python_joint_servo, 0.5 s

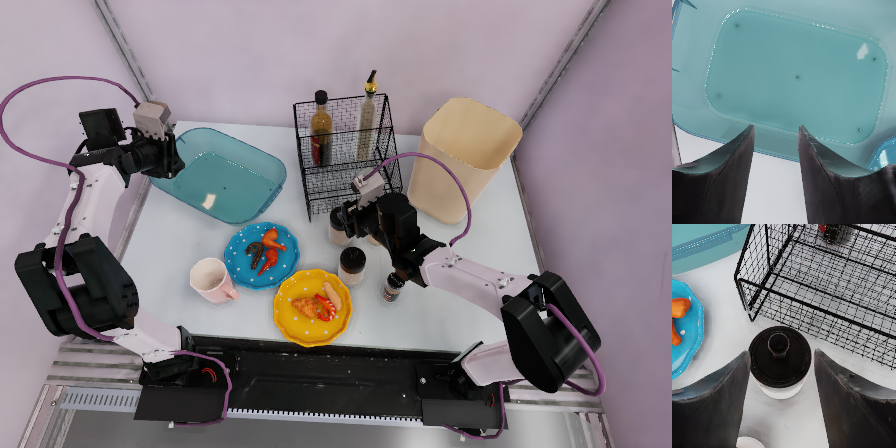R joints 37 85 45 22 0 -1, 349 -35 161, 76 58 -31, 61 -79 0, 45. L joints 19 93 79 -28 25 21, 432 385 207, 78 -20 -59, -25 -97 1, 31. Camera -114 -8 864, 51 0 -86, 4 -100 2
right.servo_j([0.648, 1.489, 0.778, 0.385, 0.003, -0.012])
right.gripper.move(0.045)
left.servo_j([0.325, 1.623, 1.371, -0.488, 0.443, 0.360])
left.gripper.move(0.031)

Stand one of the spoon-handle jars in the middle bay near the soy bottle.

right.servo_j([0.652, 1.597, 0.802, 0.500, 0.004, -0.007])
right.gripper.move(0.046)
left.gripper.move(0.029)
